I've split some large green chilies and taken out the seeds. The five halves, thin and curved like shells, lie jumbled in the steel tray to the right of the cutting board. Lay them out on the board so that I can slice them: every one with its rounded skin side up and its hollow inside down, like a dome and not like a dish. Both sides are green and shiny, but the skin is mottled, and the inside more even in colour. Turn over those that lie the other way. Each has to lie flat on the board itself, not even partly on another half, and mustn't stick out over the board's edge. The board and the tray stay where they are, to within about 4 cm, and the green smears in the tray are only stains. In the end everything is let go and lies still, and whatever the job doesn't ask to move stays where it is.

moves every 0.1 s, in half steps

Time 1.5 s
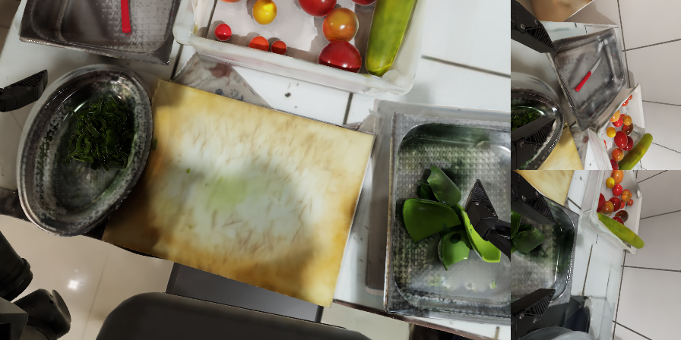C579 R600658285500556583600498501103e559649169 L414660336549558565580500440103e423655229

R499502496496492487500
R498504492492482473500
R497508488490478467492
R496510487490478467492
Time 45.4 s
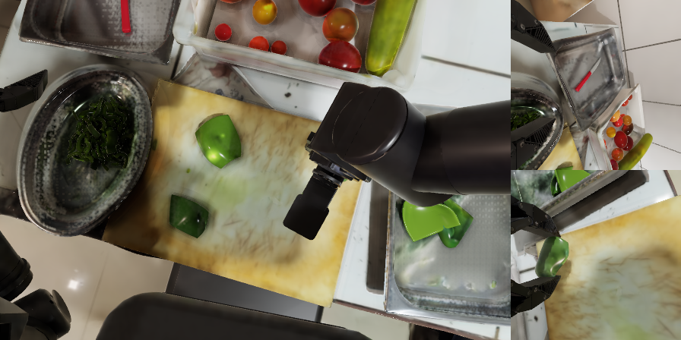C579 R541682294517598513414508550066e579552261 L414660336549558565580500440103e423655229

R485526500e508540512
R494526502e517544509
R494526495
R497520497
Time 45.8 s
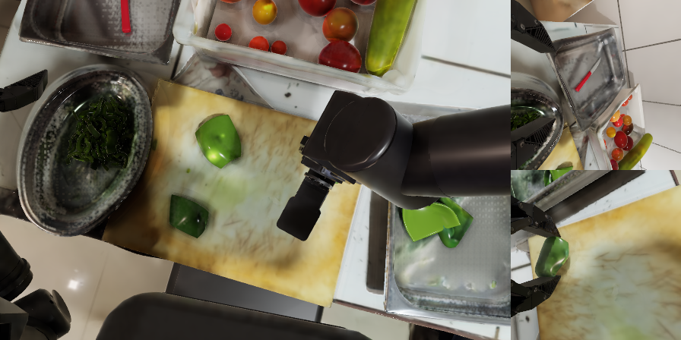C579 R540686294517598513414508550066e581558263 L414660336549558565580500440103e423655229

R498516501e512530505
R499514502501500498500e517532501
R498514499
R497514497
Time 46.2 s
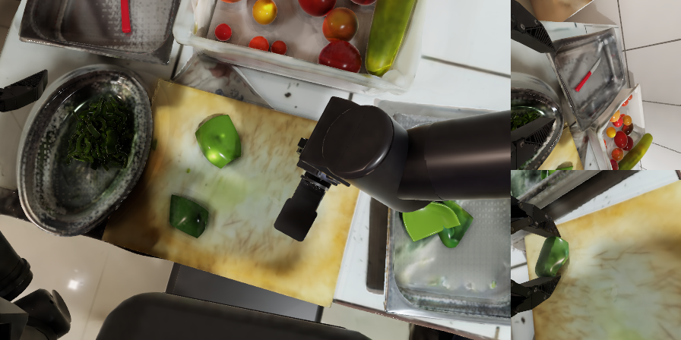C579 R539689294518597514414509550066e582563263 L414660336549558565580500440103e423655229

R500514500
R500510500e514524498
R502506499500502500515e516520497
R499504498499502502515
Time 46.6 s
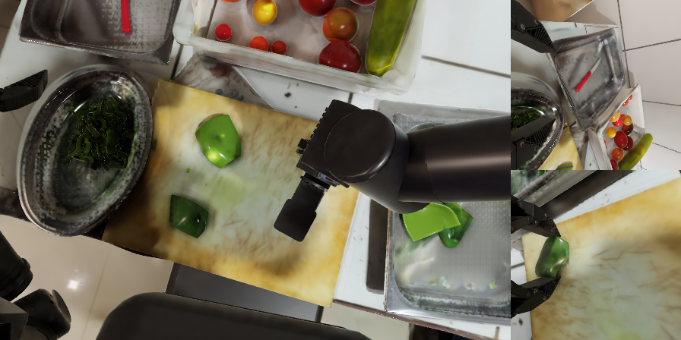C579 R540690294518597514414509550072e584566263 L414660336549558565580500440103e423655229

R500502500498500501512
R501502502500502500505
hold
hold
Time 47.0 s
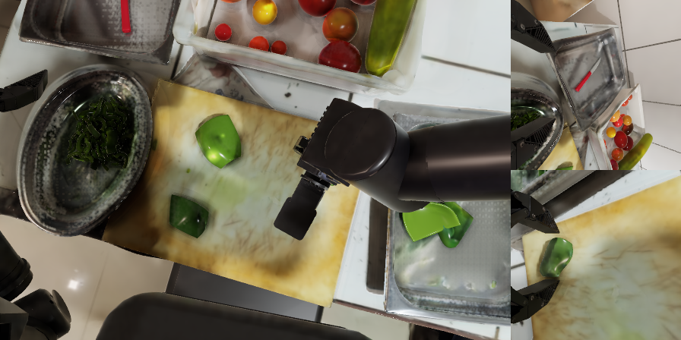C579 R540690294518597514414509551080e584565263 L414660336549558565580500440103e423655229

hold
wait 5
R498470499
R495440497
R494412502
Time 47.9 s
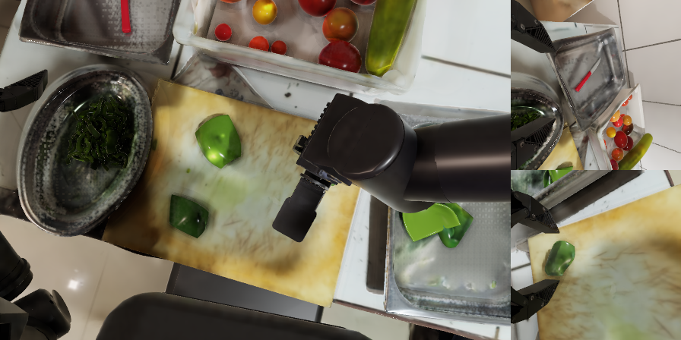C579 R539683293518598512414510551080e586562261 L414660336549558565580500440103e423655229

R494402502
R514432498496514501493e535474469
R536468494492530500493e540502473
R547488488488536501486
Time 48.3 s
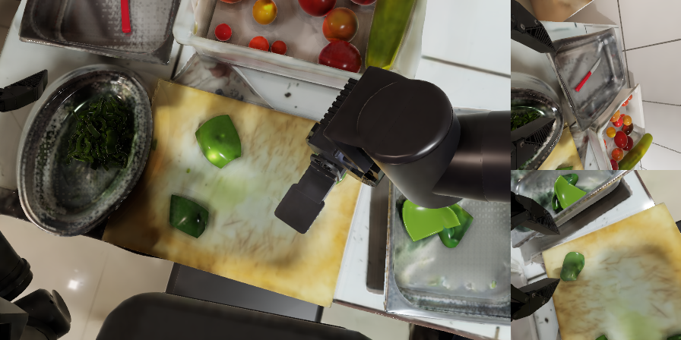C579 R543672290519598505422512561074e592557255 L414660336549558565580500440103e423655229

R545488489488536503489
R547488490488538501484
R547488490488538501489
R547490490488536501485
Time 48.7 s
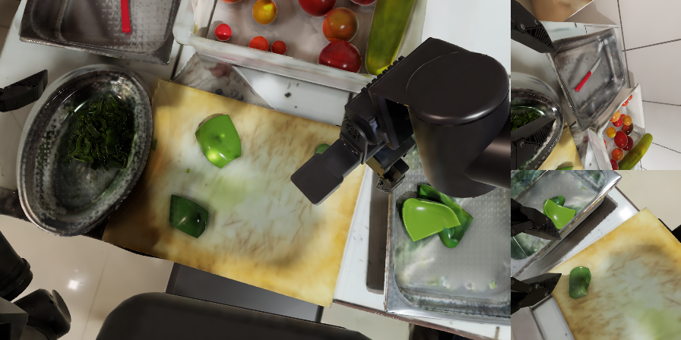C579 R552670287517598490440518578058e598558251 L414660336549558565580500440103e423655229

R549492488488538501489
R549494488488538501485
R549496488488538501489
R549498488487538500484
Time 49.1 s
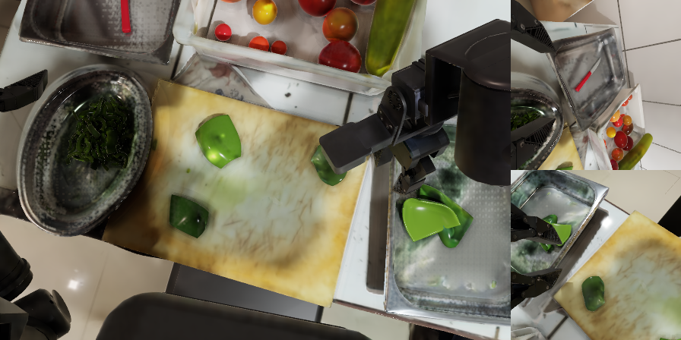C579 R560669285512597479460524588043e603560247 L414660336549558565580500440103e423655229

R548500486487538500489
R550502485488538501493
R550502485486536502500
R550504485485538500500
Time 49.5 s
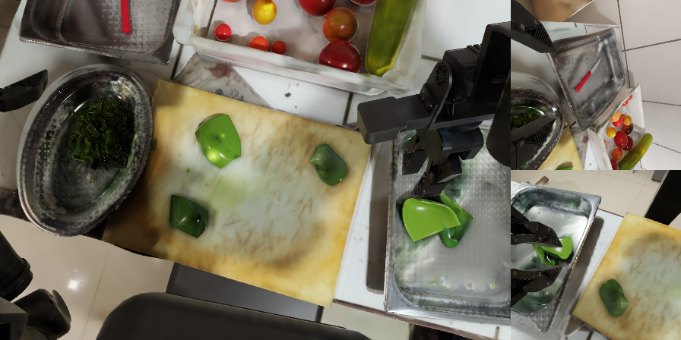C579 R570668281503594466487534593033e607563242 L414660336549558565580500440103e423655229

R550504485487538500500
R549506483488538501500
R547508484486538502500
R547512484485538500500
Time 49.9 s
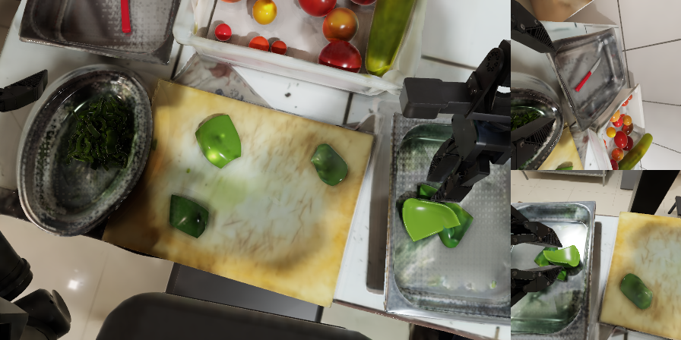C579 R579669278492590458511543590033e610566239 L414660336549558565580500440103e423655229

R548514486485538500500
R545514484488534501500
R540512486490528501500
R532510488490524501500
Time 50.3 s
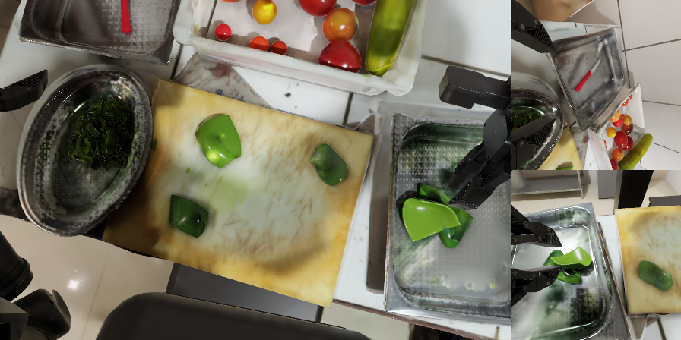C579 R587672276481586453530550581033e612569237 L414660336549558565580500440103e423655229

R519506494494514500500
R517506493496510499500
R515504494496512499500
R517506493496514499500
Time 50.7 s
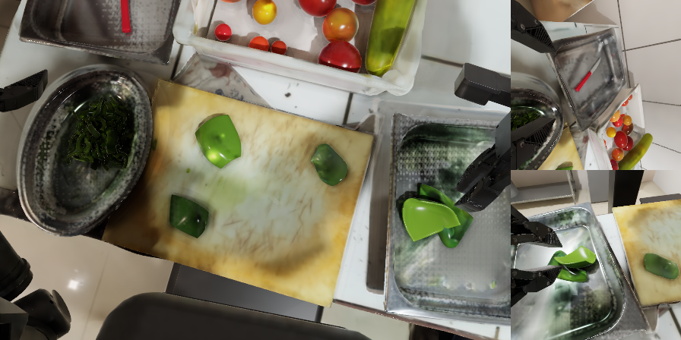C579 R590673275477585453537553577033e613570236 L414660336549558565580500440103e423655229

R515504494496510501500
R514504492496510501500
R513504494496510499500
R515504494496510499500
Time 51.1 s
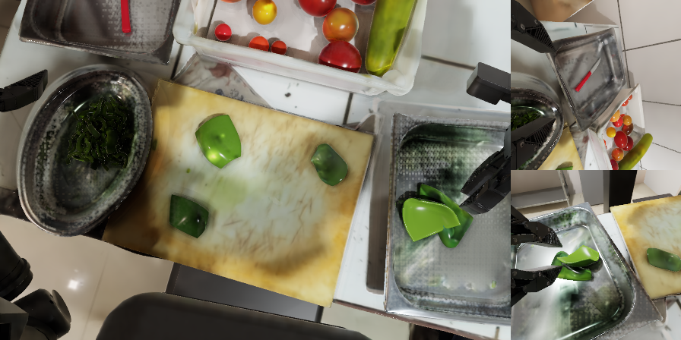C579 R593673274474584452541555573033e613572236 L414660336549558565580500440103e423655229

R511504495496506501500
R505502496
hold
hold
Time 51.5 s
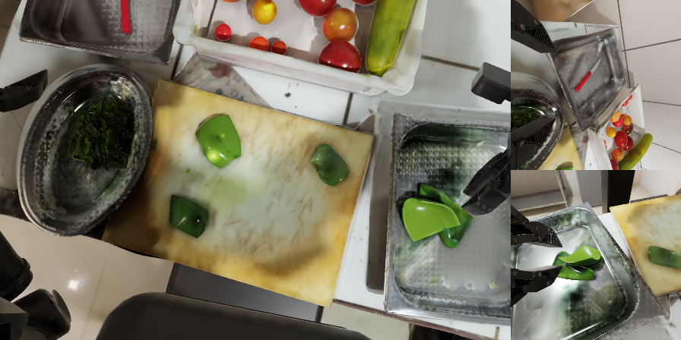C579 R593674274472583452543556571033e613573237 L414660336549558565580500440103e423655229

hold
R488518501491498505500
R473538506483496511500
R475544499488496508500
R482540489
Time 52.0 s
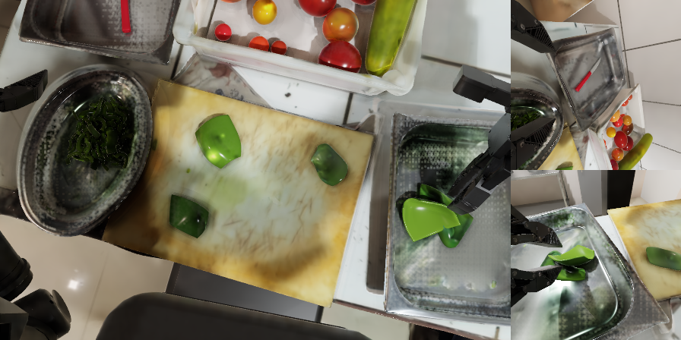C579 R589680274470578445538563568033e610578242 L414660336549558565580500440103e423655229

R486532481
R485530479
R491520484
R495510491
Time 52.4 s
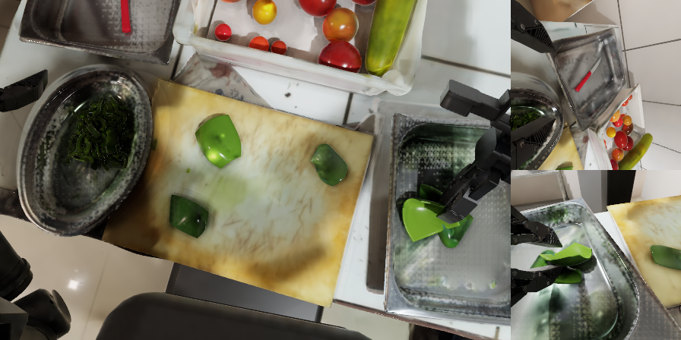C579 R587685271470578445538563568033e610580242 L414660336549558565580500440103e423655229

R499504496500500500467
R499504496498500501467
R499502496498500501477
R500500500500500500494
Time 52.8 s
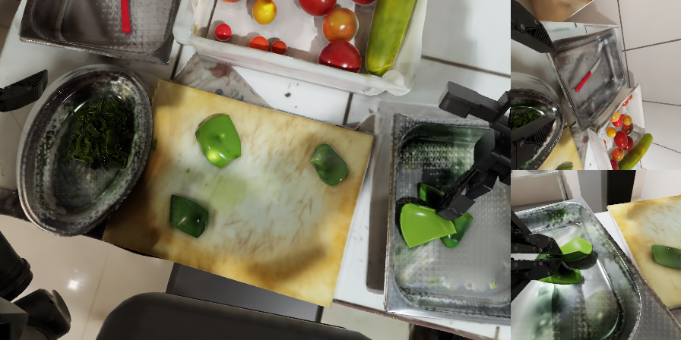C579 R587685271469577444538563567006e610580242 L414660336549558565580500440103e423655229

R500500500500500500495
R500500500500500500495
hold
R500482500
R500464500
R501444502
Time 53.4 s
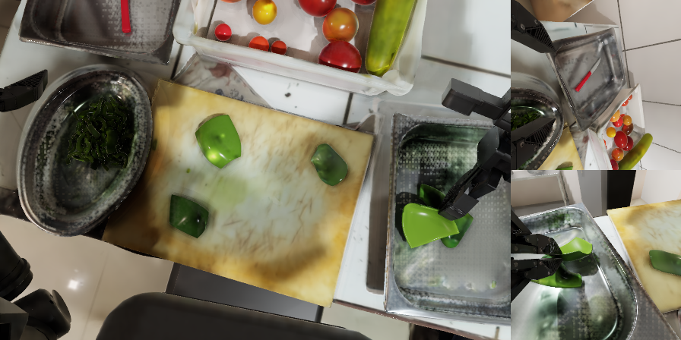C579 R587682270469577444538564567005e610578241 L414660336549558565580500440103e423655229

R501434502
R503428503
R504428505
R504458505
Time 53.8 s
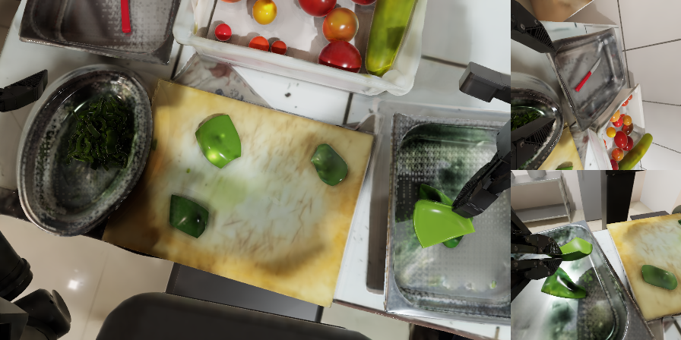C579 R587668271469577444538564567005e612571238 L414660336549558565580500440103e423655229

R503486503
hold
hold
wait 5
R480494504515494502508
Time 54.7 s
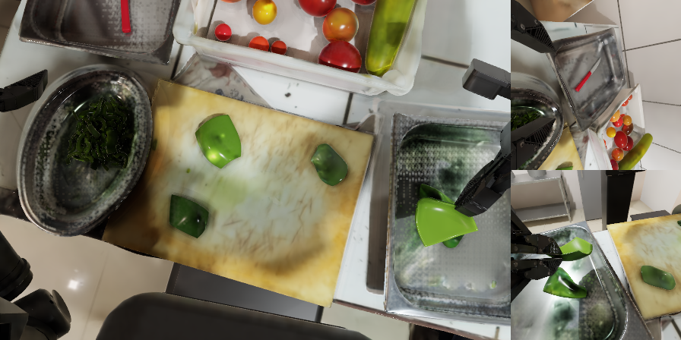C579 R586667271470578446537562569005e613569236 L414660336549558565580500440103e423655229

R461486508530488504500
R449476511535486506500
R449476511537486506500
R448478509537484506500
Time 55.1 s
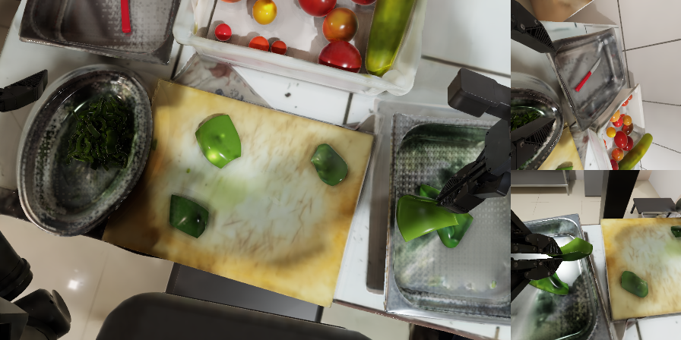C579 R577664272472589464528544585006e617567226 L414660336549558565580500440103e423655229

R448478509535484506500
R449480511535484506500
R449482511537484506500
R448484509537486506500
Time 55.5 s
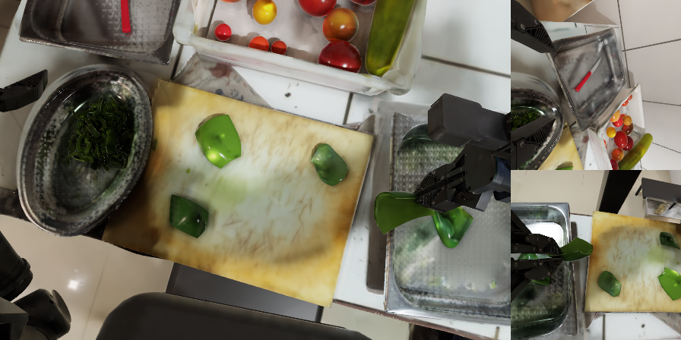C579 R567661275472595485517521596006e621567216 L414660336549558565580500440103e423655229

R448484509535486506500
R448486509535484504500
R450488508537484504508
R448492507535484506500
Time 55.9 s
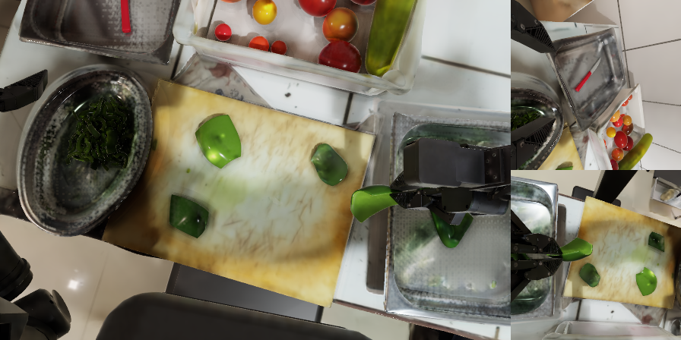C579 R557658277469595507506495600006e623570207 L414660336549558565580500440103e423655229

R447496505533486507500
R449498503533486505500
R448500501533484505500
R448502501533484507500
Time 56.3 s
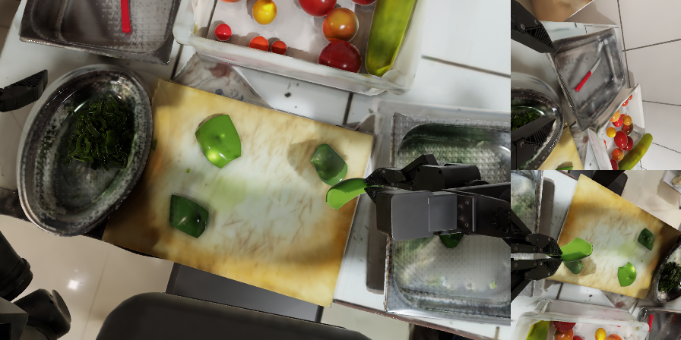C579 R548657280465589528496469595007e624575200 L414660336549558565580500440103e423655229

R448504499533486507500
R448508499531486507500
R445508498531484505500
R449512496531486505500
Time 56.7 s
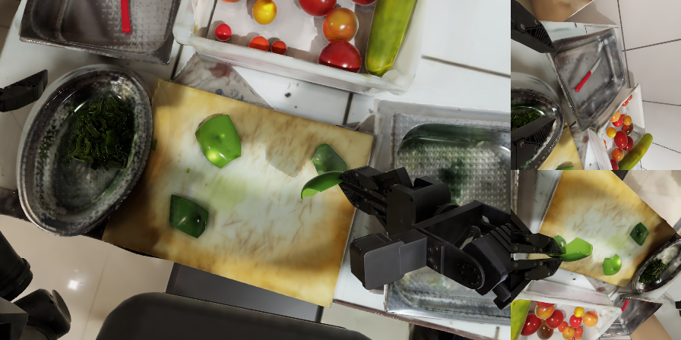C579 R538657282458578547488444582007e624580197 L414660336549558565580500440103e423655229

R446514495531486505500
R448518494529486506500
R446520493529484506500
R448524494529484506500
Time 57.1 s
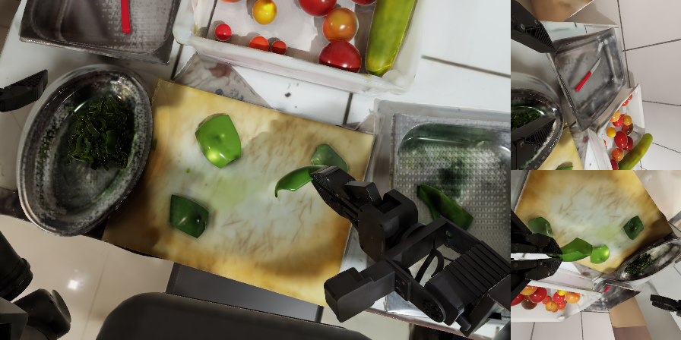C579 R527658284450562560483424563007e624583201 L414660336549558565580500440103e423655229

R448528494528484504500
R451530496530484504500
R448532494530484504500
R455536495528484504500
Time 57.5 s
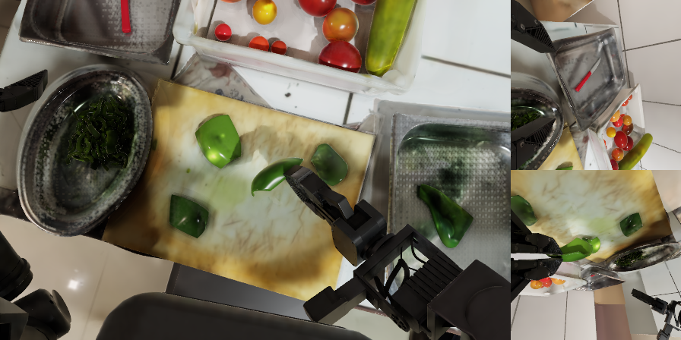C579 R517662285441544568479411540007e622587215 L414660336549558565580500440103e423655229

R455534495528484504500
R465538496526488503500
R469540493522488504500
R481548491513492502500
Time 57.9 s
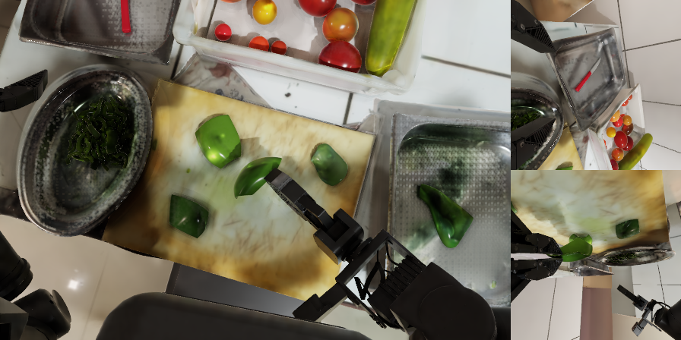C579 R511668285434529570479404520007e617595225 L414660336549558565580500440103e423655229

R491554492506496500500
R506548484499498498500
R517540478
R513524481498500499500
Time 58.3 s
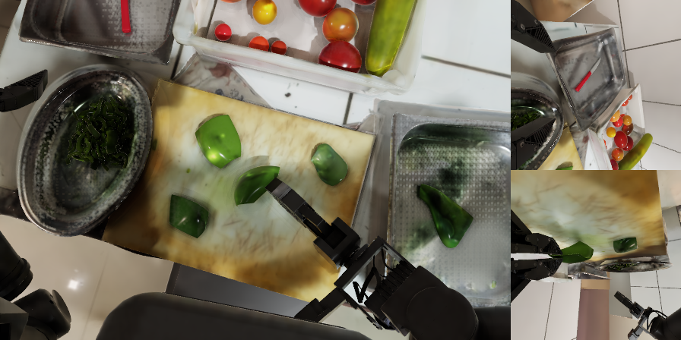C579 R512676282434529569478404519006e616599227 L414660336549558565580500440103e423655229

R512524484494500495500
R511522486494500493500
R508514491
R505512494495500497514
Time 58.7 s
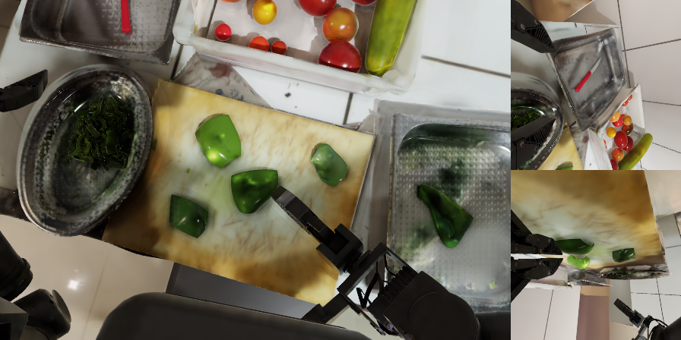C579 R514680280435534568475406522006e616599226 L414660336549558565580500440103e423655229

R505514496494500495506
R505514496494500495500
R501510498
R499510498498500499512
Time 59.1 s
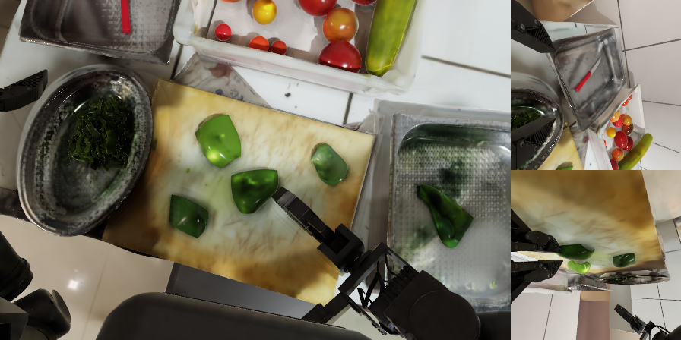C579 R515682279436537567472407525013e616599226 L414660336549558565580500440103e423655229

R501512496497500497513
R501514498496500495510
R501514496494500495500
R499506496
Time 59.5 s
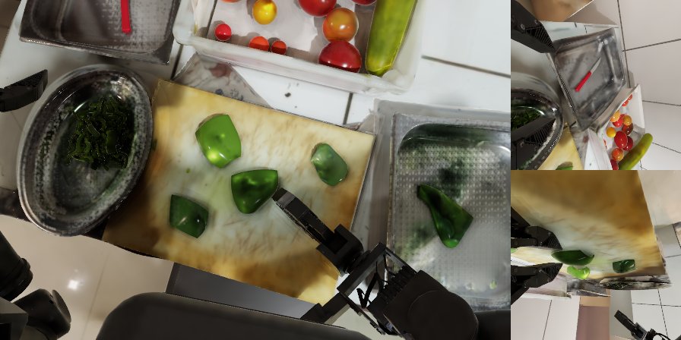C579 R515685279437541566470409528023e616599227 L414660336549558565580500440103e423655229

hold
hold
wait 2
R510502491494500495500
R519500480488500489500
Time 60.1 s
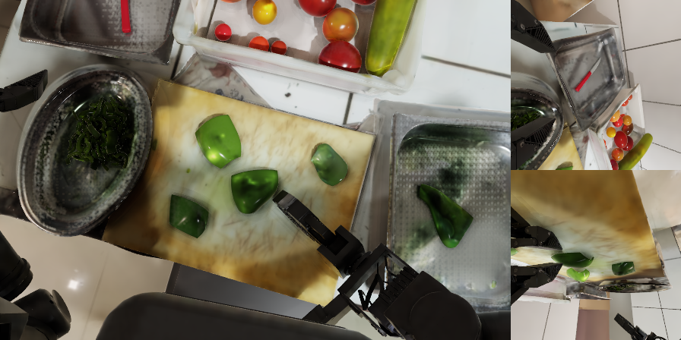C579 R516686277438545565467411531023e617597226 L414660336549558565580500440103e423655229

R529490472485500486500
R533482469485500486500
R528458475482500482500
R523438481479500479500
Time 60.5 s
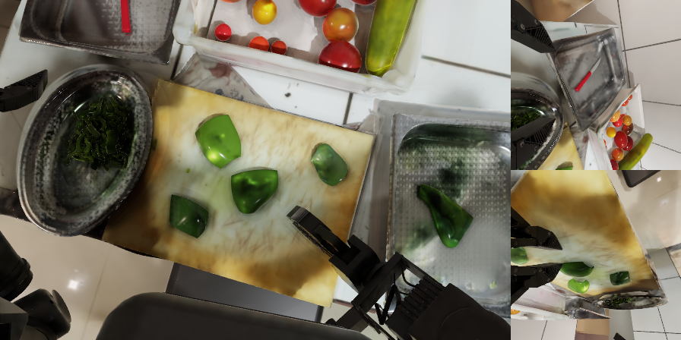C579 R523682270445562556456422544023e620586220 L414660336549558565580500440103e423655229

R513418494481500478500
R509416502479500477500
R520442513481512487505
R537470525491526497505e512506449
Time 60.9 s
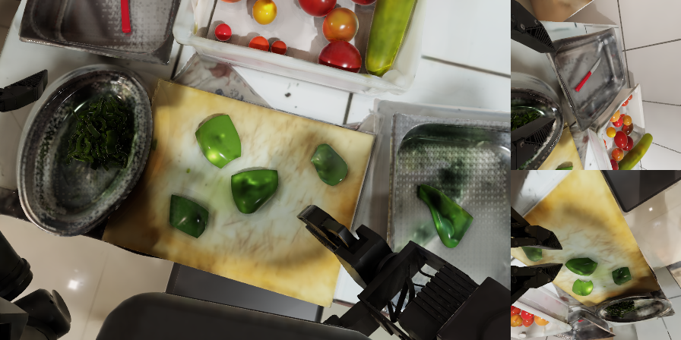C579 R526671268456577547448436557024e622575215 L414660336549558565580500440103e423655229

R549496517487532500507e513524444
R547500511484534503505
R548498515484534501508
R546498514484532501506
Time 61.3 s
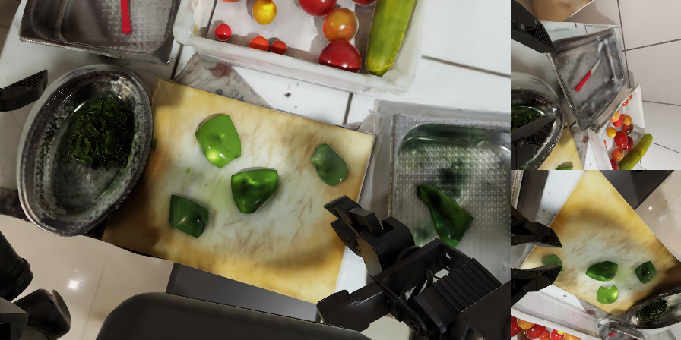C579 R537671270468583546464444575032e624578206 L414660336549558565580500440103e423655229

R544498514485530500508
R546498514485532500506
R548498513485532500508
R546498515485532500506
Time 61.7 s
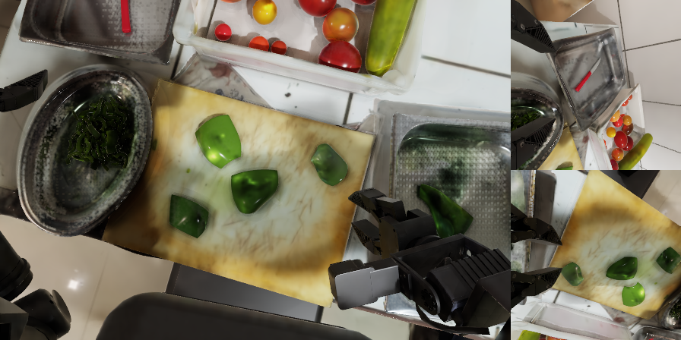C579 R548672272480589540486457589041e624579205 L414660336549558565580500440103e423655229

R549500517485532500508
R547498519487530500505
R549498519485532498500
R550498521485532498500
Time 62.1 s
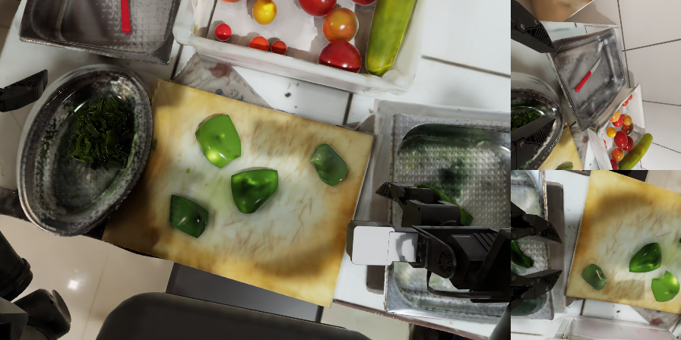C579 R558673273489594531508470595047e623579208 L414660336549558565580500440103e423655229

R549496523487532500500
R551498518487532500500
R552500520485532498500
R551502518485532498500
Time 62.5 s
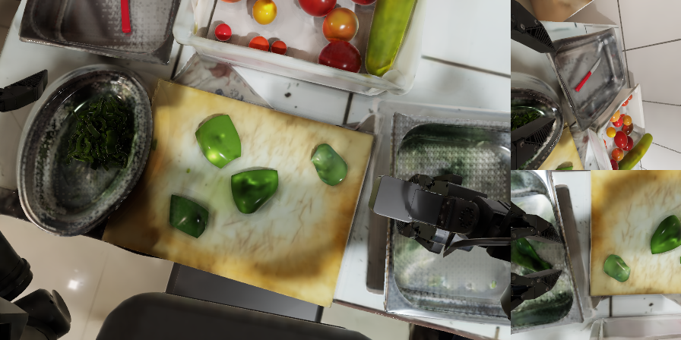C579 R568674275495598521531482593047e623578212 L414660336549558565580500440103e423655229

R550500521487532498500
R549500517485532500500
R545500518485530500500
R539502513487526500500
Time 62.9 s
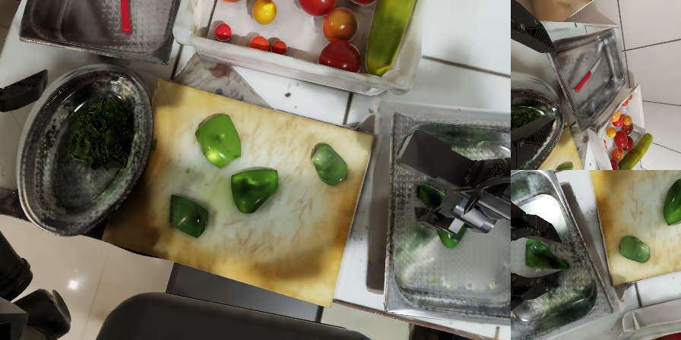C579 R577674277499600510550492586047e622577217 L414660336549558565580500440103e423655229

R533500513491520498500
R519500509496512499500e495486512
R514500506496510499500e495482512
R519500507496510499500
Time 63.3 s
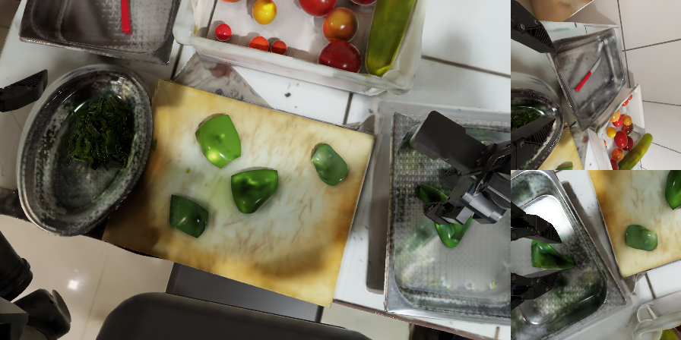C579 R581674278500600505558496581047e621575219 L414660336549558565580500440103e423655229

R519500509498510499500
R516500504496508499500
R514500504496508499500
R512500507496508499500
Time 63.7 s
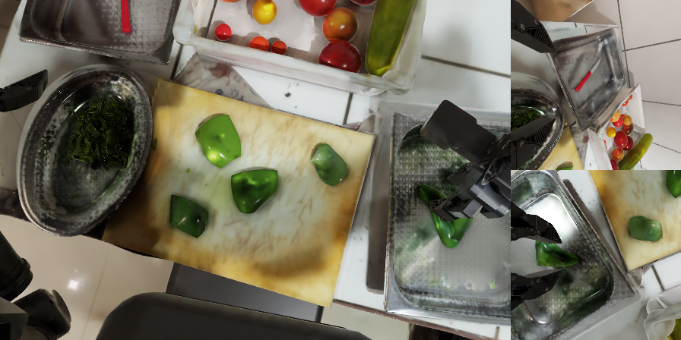C579 R584674278500600502563498578047e620575221 L414660336549558565580500440103e423655229

R512500507496508499500e495484512
R507500504498506501500e496482507
R508498506
R505500503
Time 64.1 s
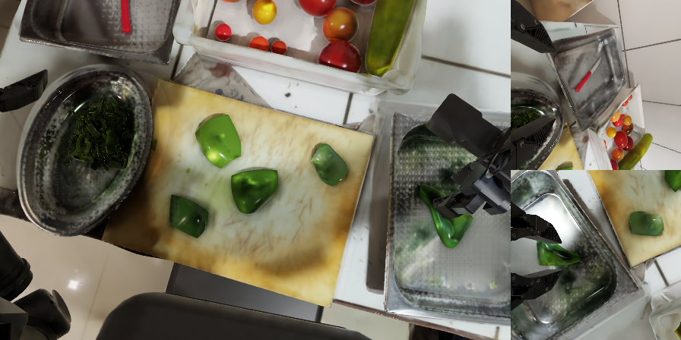C579 R585674278500600500566500576047e620573222 L414660336549558565580500440103e423655229

R503500503
hold
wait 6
R497528503500510500500
R494550508500516500500
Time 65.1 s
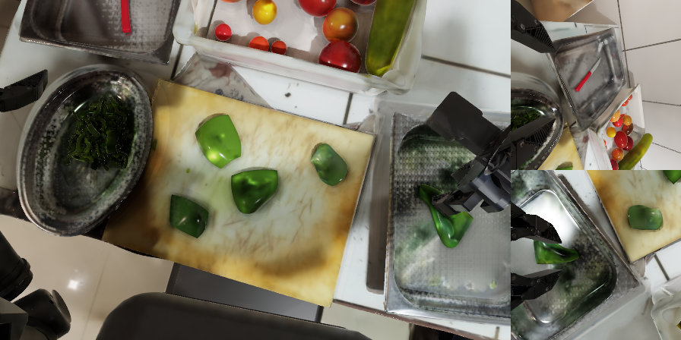C579 R586678280501600501569499572047e619574223 L414660336549558565580500440103e423655229

R492542502498512501500
R494534502498510501506
R493534506501510502506
R494536502498510501505
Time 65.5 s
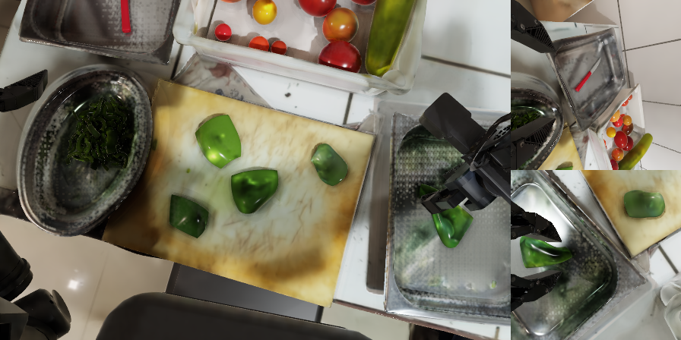C579 R585685281500600501575499566051e619578226 L414660336549558565580500440103e423655229

R496526499498506501500e492500517
R496522501e495496512
R502518499
R500516500
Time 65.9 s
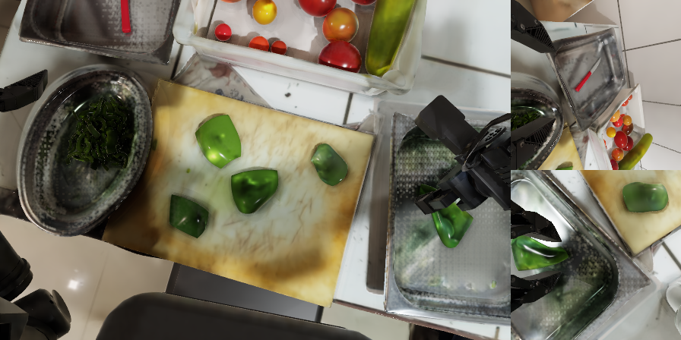C579 R585689281500600500576500565053e618578228 L414660336549558565580500440103e423655229

R498514499
R500514500
R500514500
R498512499
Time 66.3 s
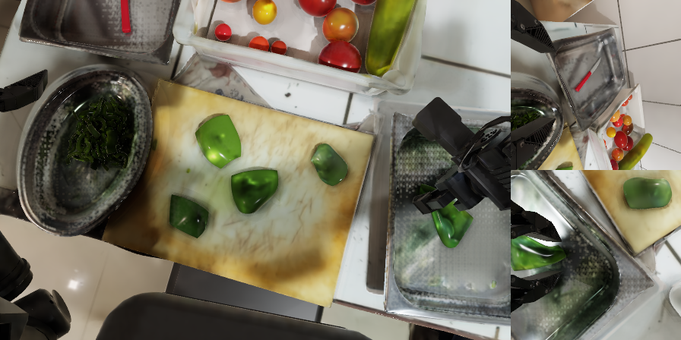C579 R585692281500600500576500565053e617579229 L414660336549558565580500440103e423655229

R497510497
R499506498
R499504498
hold
